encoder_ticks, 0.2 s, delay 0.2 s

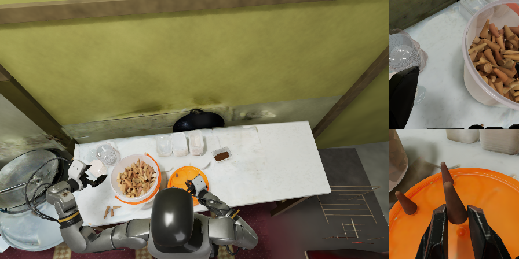R joints 0 -35 35 -29 36 24 -5, 240 -23 67, 65 60 -46, 60 -78 -17, 17. L joints 20 82 62 5 -32 53 -83, 230 342 266, 68 -42 -60, -49 -87 5, 82. Camera -88 -49 1114, 52 -1 -86, -1 -100 0
2052,1647,2450,1719,2455,2316,1993,17,2272,2978,2752,2101,1689,2652,1101,82

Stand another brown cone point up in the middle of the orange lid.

2040,1675,2475,1794,2418,2268,2011,14,2272,2978,2752,2101,1689,2652,1101,82
